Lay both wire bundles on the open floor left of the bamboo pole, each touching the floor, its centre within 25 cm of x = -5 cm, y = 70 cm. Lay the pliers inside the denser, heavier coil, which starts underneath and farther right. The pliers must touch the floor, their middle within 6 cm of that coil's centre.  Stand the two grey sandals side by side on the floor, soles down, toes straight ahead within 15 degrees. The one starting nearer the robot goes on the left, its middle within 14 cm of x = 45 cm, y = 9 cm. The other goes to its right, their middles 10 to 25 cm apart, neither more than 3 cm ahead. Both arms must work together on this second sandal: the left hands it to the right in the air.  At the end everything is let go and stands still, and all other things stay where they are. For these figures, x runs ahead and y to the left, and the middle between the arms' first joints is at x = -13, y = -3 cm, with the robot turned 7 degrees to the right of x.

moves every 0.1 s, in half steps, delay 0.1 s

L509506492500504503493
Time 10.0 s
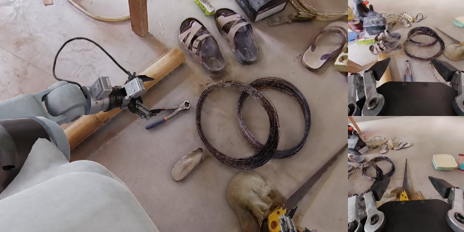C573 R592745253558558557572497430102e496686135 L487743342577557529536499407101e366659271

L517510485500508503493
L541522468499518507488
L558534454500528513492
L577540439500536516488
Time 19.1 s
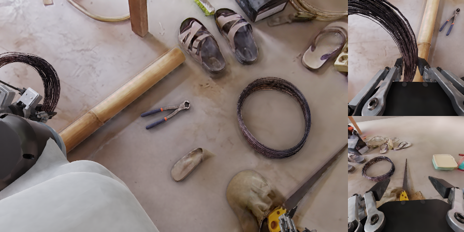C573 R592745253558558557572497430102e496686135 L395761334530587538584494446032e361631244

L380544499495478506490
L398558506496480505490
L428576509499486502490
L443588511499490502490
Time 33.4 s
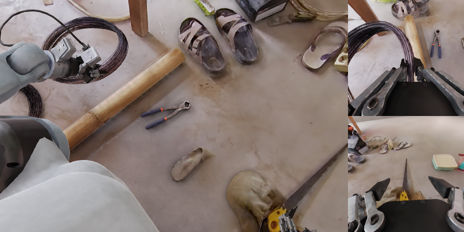C573 R592745253558558557572497430102e496686135 L440759370549582531556498417013e363650282

L432546579499464502490
L437560562500472503490
L447582537500480503490
L450596521500484503490
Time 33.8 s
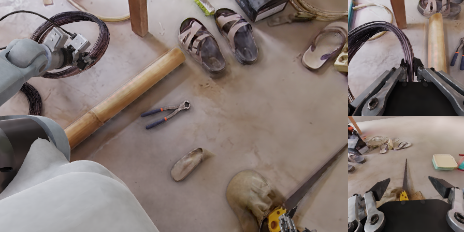C573 R592745253558558557572497430102e496686135 L429768385541581542574498433013e368660283

L458598510500490503490
L464594507499492504490
L476584504
L484576500
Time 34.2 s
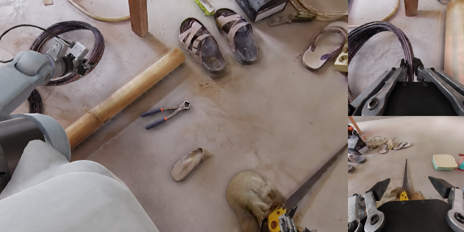C573 R592745253558558557572497430102e496686135 L423786388537581545578498438013e374669285

L484560495
L483550492
L485532493
L488520493
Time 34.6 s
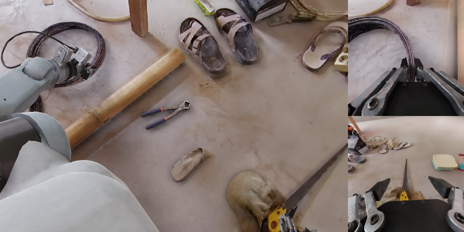C573 R592745253558558557572497430102e496686135 L423795389537581545579499438011e379675288

L488512493499500502532
L488510493499500502532
L489508491499500502526
L489510488497502503509
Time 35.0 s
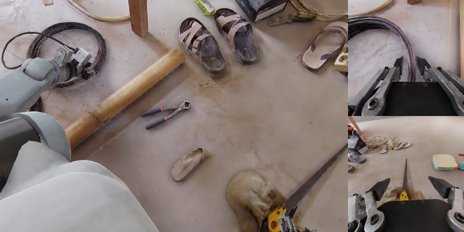C573 R592745253558558557572497430102e496686135 L423796389537581546579499439037e380675288

L489510488
L489510488
L490508490
L492506494
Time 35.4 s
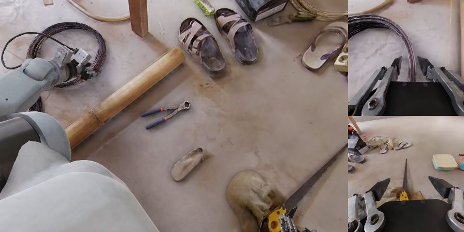C573 R592745253558558557572497430102e496686135 L422797389537581545579499438042e380675289

L494504495
hold
hold
hold
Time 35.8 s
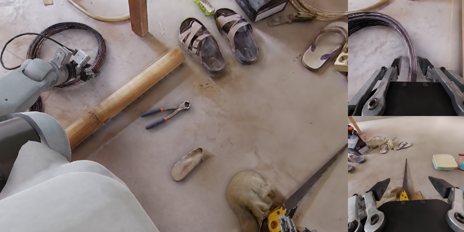C573 R592745253558558557572497430102e496686135 L421798388536582544578499438042e380675288

hold
L498490496
L495480493
L488454486
L485434478
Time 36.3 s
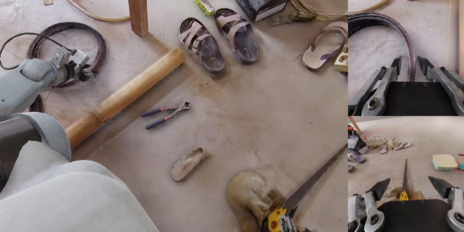C573 R592745253558558557572497430102e496686135 L420795386536582544578499438042e378673287

L502430463501504498506
L523434452501508498506
L560452438503514497509
L586466431503520497506
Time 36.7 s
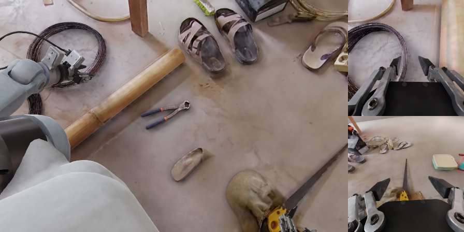C573 R592745253558558557572497430102e496686135 L422783378538582543576499435048e370665280

L607480421501524496508
L611484422501524496506
L615486420501524496508
L615484420501524496506
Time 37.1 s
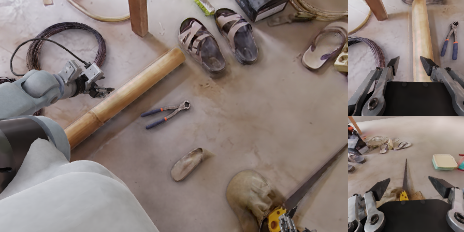C573 R592745253558558557572497430102e496686135 L442779364546581537564499423057e368662276

L615484420501524496508
L615484420501524496506
L613492429501522496500
L608500438501520496500
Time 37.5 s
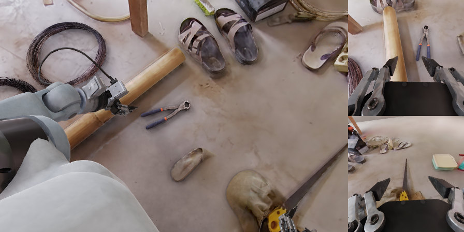C573 R592745253558558557572497430102e496686135 L463777348553580529550498413065e370664276

L588514460503514497500
L569526478503508497500
L541532494
L523528503
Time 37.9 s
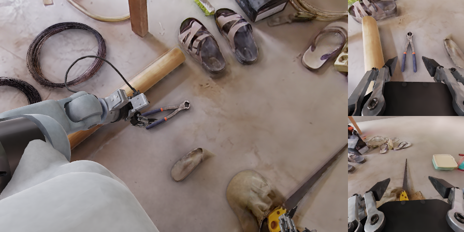C573 R592745253558558557572497430102e496686135 L479780340557578525542498409066e374670278

L509514508
L503504505
L502500504
L502498504
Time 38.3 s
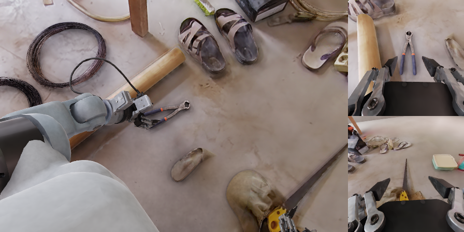C573 R592745253558558557572497430102e496686135 L481783340557578525542498409066e376673279

L503498503
L503498503
L503498503
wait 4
L507506503
L513514506
L524534512
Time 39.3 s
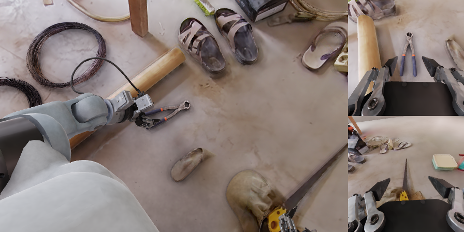C573 R592745253558558557572497430102e496686135 L482783341557578525542498409066e378674280

L533548516499498502500
L539554518
L537554517
L527546514
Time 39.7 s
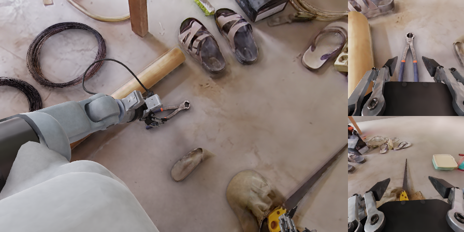C573 R592745253558558557572497430102e496686135 L489792344557578526543499410066e385681282

L521538509
L512524504
L506514499
L500508500499500502460
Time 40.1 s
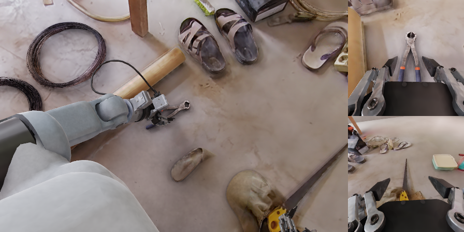C573 R592745253558558557572497430102e496686135 L493798347557578526543499410066e391686284

L500506497499500502460
L498504496500500500460
L497504497500500500462
L497504497499500502464
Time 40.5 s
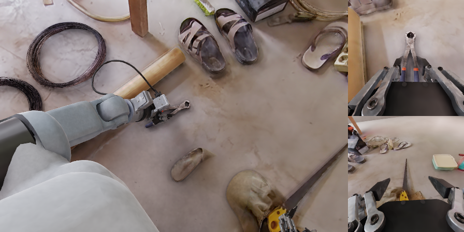C573 R592745253558558557572497430102e496686135 L494798347557578526543499410036e391686284

L495504496499500502464
L497504497499500502465
L497504497
L497504497
L496504499
L496504499
L497504497
L495504496
L496504499
L497504497
L497494497
L496484499
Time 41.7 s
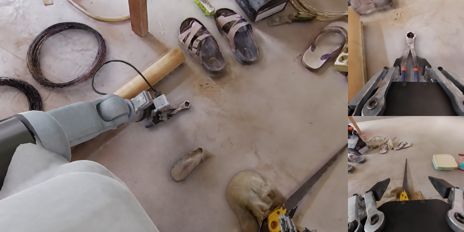C573 R592745253558558557572497430102e496686135 L494798347556579526543499410036e391686284

L496458499
L500434503
L493412505
L483400505
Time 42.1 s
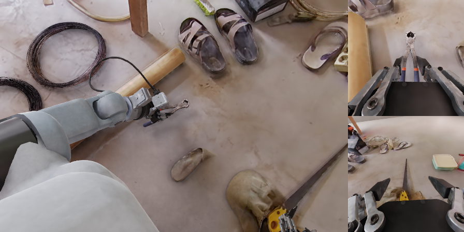C573 R592745253558558557572497430102e496686135 L492790346555579525543498410036e387682283

L457406512503498497490
L442416515503496497490
L417444531500490500490
L408460544500486500490
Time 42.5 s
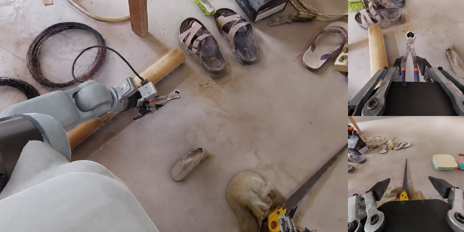C573 R592745253558558557572497430102e496686135 L483773348556579527546498411036e376673281

L399478562502480501490e466456488
L398490570503478500490e476466488
L394498574502476501490
L390500573500474500490
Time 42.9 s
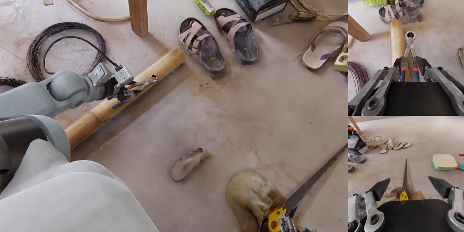C573 R592745253558558557572497430102e496686135 L463770360552578534558498418036e370665278

L392498575502474501490
L392500575502474501490
L393500573500474500490
L393502573500472500490
